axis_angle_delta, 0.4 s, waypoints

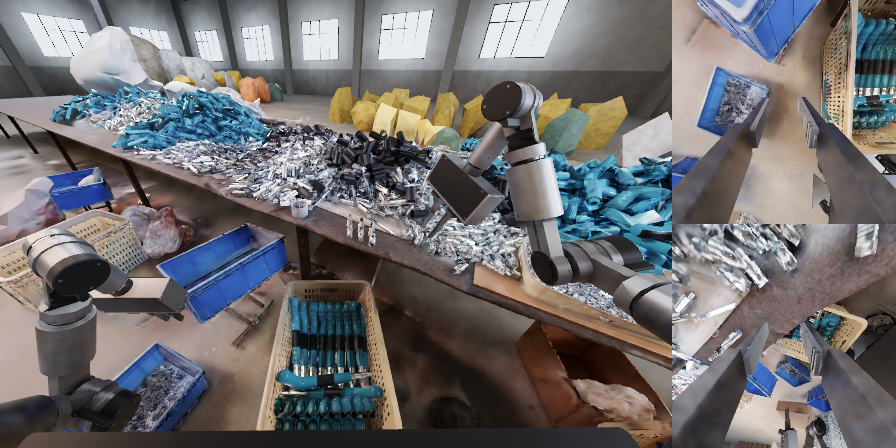R 619 -250 110, 17 24 -96, -94 -25 -23, 31. L 473 395 -56, 28 0 -96, 0 -100 0, 27. Base. Camera 137 0 448, 83 -1 -56, -1 -100 1

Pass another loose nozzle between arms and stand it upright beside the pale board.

right position: -3.0 -4.2 -3.7; rotation: -0.96 -0.08 0.27 23.5; gripper: 3.2
left position: 0.0 0.0 0.0; rotation: -0.51 0.58 0.64 0.1; gripper: 2.8
